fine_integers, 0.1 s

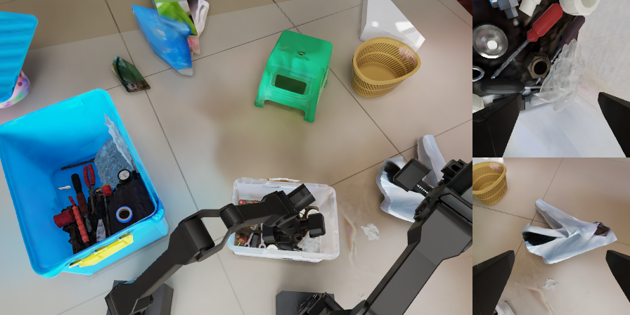R 261 -469 439, 55 -52 -65, -69 -73 0, 86. L 233 -227 92, -13 -50 -86, 7 -87 49, 75. Camera -29 -34 1071, 48 2 -88, 6 -100 1
26058,-46946,43898,24234,-9622,11061,8600,23274,-22686,9238,26147,419,-1915,7502

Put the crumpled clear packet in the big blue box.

26070,-46929,43875,24224,-9639,11066,8600,22556,-24122,7228,25894,247,-1870,7514
